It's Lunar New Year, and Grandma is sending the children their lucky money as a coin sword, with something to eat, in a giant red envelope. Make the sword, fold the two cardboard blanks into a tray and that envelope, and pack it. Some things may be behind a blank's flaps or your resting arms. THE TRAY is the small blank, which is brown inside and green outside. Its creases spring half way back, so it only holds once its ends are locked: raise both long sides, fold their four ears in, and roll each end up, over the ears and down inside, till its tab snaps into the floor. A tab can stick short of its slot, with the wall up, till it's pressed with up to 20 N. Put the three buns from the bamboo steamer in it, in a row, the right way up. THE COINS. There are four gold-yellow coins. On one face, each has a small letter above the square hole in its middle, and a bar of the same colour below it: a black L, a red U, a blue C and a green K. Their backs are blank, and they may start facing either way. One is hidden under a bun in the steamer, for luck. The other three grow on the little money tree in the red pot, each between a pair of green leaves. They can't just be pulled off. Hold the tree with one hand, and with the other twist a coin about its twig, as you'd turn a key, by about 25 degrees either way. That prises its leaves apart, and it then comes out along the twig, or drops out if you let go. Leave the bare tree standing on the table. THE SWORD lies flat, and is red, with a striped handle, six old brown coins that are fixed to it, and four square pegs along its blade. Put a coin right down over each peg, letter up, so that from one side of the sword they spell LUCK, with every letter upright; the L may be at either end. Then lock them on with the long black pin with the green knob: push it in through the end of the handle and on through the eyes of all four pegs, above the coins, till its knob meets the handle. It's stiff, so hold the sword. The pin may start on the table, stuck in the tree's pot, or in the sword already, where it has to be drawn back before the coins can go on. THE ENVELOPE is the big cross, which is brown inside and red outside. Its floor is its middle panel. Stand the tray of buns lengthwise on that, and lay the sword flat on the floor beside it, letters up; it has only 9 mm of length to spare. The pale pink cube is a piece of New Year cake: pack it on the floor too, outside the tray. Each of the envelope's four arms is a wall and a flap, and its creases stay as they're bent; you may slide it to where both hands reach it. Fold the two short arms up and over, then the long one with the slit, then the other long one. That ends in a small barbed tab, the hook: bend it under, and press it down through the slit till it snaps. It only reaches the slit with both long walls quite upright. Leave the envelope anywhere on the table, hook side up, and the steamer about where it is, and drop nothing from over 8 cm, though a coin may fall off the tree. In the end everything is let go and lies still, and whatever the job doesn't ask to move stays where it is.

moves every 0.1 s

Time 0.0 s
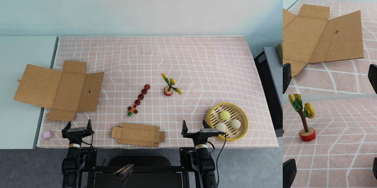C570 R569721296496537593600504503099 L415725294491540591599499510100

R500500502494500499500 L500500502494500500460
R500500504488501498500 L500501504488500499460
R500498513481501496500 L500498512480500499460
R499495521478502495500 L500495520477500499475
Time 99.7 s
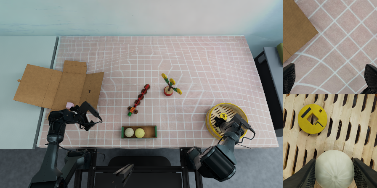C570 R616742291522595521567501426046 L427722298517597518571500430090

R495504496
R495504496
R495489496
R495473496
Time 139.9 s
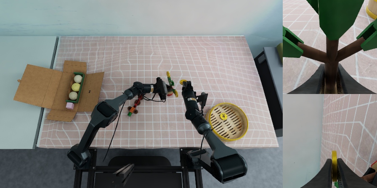C570 R561713346504544590506589456006 L545742349590541515516501401014

R546559477492534506495 L499502500
R550569473483525498495 L499502500
R549573471479519495495 L499503500
R537568476478512495495 L499502500
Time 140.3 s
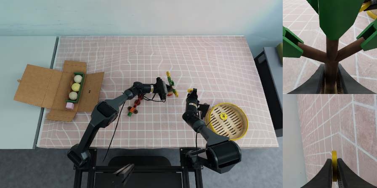C570 R575732338528557578492582443006 L545742349590541515516501401014

R526563481480508495495 L499502500
R514545488486504497495 L499502500
R507531491492502499495 L499502500
R504521494496501499495 L499502500
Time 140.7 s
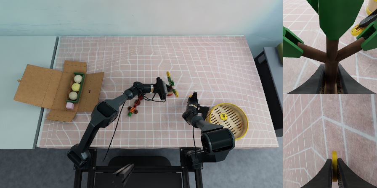C570 R579744336532565568491574433006 L545742349590541515516501401014

R503519494 L499502500
R503515493 L499502500
R503512493 L499502500
R503510493 L499502500
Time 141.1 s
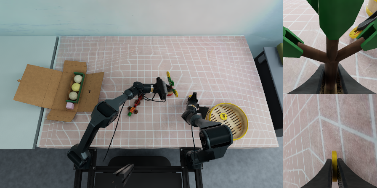C570 R580746336533565568490574434006 L545742349590541515516501401014

R503510493497500499495 L499502500
R503510492497500499495 L499502500
R503509492497500499495 L499502500
R503509492497501499495
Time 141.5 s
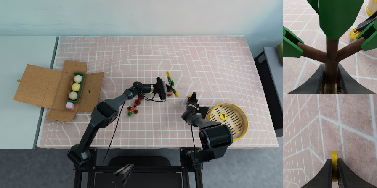C570 R579746336532565569491574434006 L545742349590541515516501401014

R504509492497501499495
R504509492497501499495
R503509492497501499495
R503509492497501499495
R503509492497501499495
R503510492497501499495
R503510492497501499495
R502508493
